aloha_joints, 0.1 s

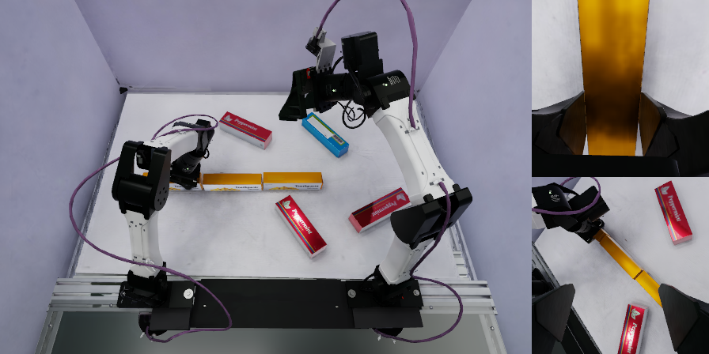R joints 20 102 119 -54 -34 5, 377 -62 363, 42 76 -50, 66 -63 -41, 91. L joints -15 118 81 -60 -28 -106, 355 271 30, -1 51 -86, 100 0 -1, 42. Camera -160 6 960, 49 1 -87, 0 -100 -1
[-0.253, 2.065, 1.411, -1.048, -0.481, -1.852, 0.46, 0.349, 1.787, 2.084, -0.945, -0.600, 0.093, 1.00]

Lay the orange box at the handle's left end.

[-0.257, 2.074, 1.414, -1.043, -0.455, -1.861, 0.39, 0.349, 1.787, 2.084, -0.945, -0.600, 0.093, 1.00]
